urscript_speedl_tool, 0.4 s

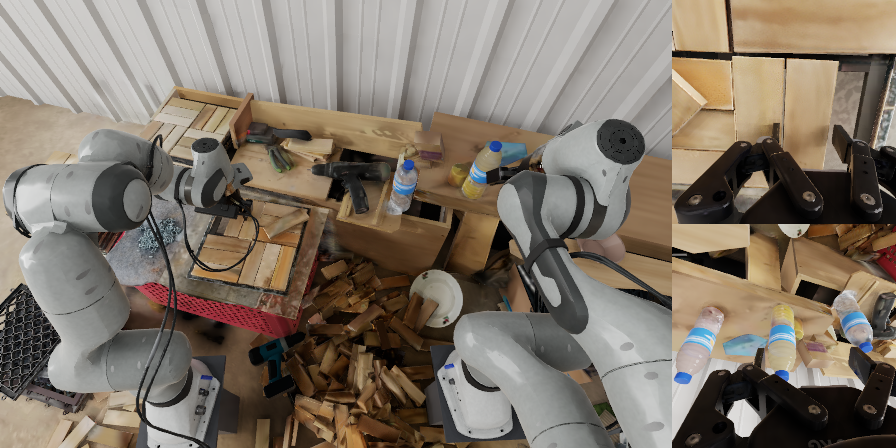R 387 706 537, -2 88 47, -100 0 -3, 87. L -350 1070 680, 0 100 0, -98 0 20, 57. Camera 1104, -2 86 52, 100 2 0

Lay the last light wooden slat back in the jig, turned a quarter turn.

speedl(in_tool([0.000, 0.000, 0.000, 0.00, 0.00, 0.00]), a=5) # right
rq_move(0) # right
speedl(in_tool([0.000, -0.022, -0.047, 0.00, 0.00, 0.16]), a=5) # left
rq_move(88) # left
